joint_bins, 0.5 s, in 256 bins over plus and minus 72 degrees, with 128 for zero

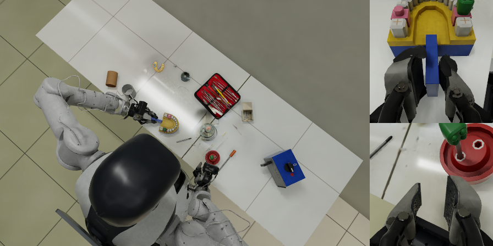R joints -32 -15 -29 -135 -5 35 -25, 262 -140 50, 68 45 -57, 33 -89 -31, 26. L joints 44 -22 11 -91 56 -13 46, 285 198 30, 36 -90 -26, -93 -37 1, 13. Camera 172 -92 1348, 15 12 -98, 64 -77 0

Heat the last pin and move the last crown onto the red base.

136 94 140 125 207 165 98 57 128 128 128 128 128 128 128 0
